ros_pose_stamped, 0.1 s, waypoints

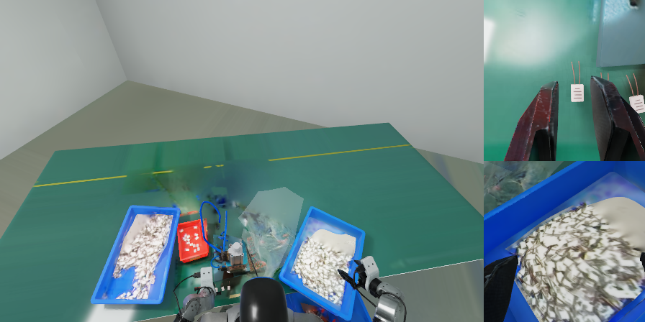R 205 -364 213, 71 37 -60, 40 -91 -9, 82. L 165 192 40, 46 7 -88, 16 -99 0, 18. Camera -49 69 1094, 67 -1 -74, 1 -100 2
right_pose: {position: {x: 0.2046, y: -0.3642, z: 0.2134}, orientation: {x: -0.880, y: -0.161, z: -0.427, w: 0.132}}
right_gripper: {position: 0.0822}
left_pose: {position: {x: 0.1651, y: 0.1922, z: 0.0397}, orientation: {x: -0.968, y: -0.076, z: -0.240, w: 0.017}}
left_gripper: {position: 0.0182}

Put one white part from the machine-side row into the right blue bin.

right_pose: {position: {x: 0.2046, y: -0.3651, z: 0.2166}, orientation: {x: -0.878, y: -0.161, z: -0.432, w: 0.129}}
left_pose: {position: {x: 0.1558, y: 0.1864, z: 0.0347}, orientation: {x: -0.971, y: -0.077, z: -0.226, w: 0.016}}
left_gripper: {position: 0.0169}
